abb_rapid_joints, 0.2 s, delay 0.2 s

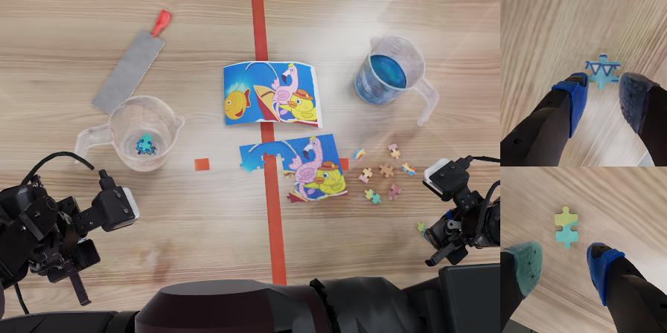R joints 3 60 -51 91 48 1 -28, 177 -232 30, 17 12 -98, 58 -82 0, 26. L joints -21 -69 65 84 -25 -32 18, 161 278 43, 6 -18 -98, -92 -39 2, 19. Camera 2 199 853, 31 -18 -93, -6 -98 17
T_ROB_R: MoveAbsJ [2.8,59.8,-50.6,91.0,47.9,0.6,-27.9], vmax, fine, tool0;
T_ROB_R: g_MoveTo 26.2;
T_ROB_L: MoveAbsJ [-20.6,-69.1,64.6,83.5,-24.9,-31.8,18.1], vmax, fine, tool0;
T_ROB_L: g_MoveTo 19.0;

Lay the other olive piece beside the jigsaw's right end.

T_ROB_R: MoveAbsJ [3.1,56.8,-51.4,87.0,46.2,1.4,-25.9], vmax, fine, tool0;
T_ROB_R: g_MoveTo 27.2;
T_ROB_L: MoveAbsJ [-24.0,-60.9,63.8,87.3,-28.6,-29.0,30.5], vmax, fine, tool0;
T_ROB_L: g_MoveTo 16.4;
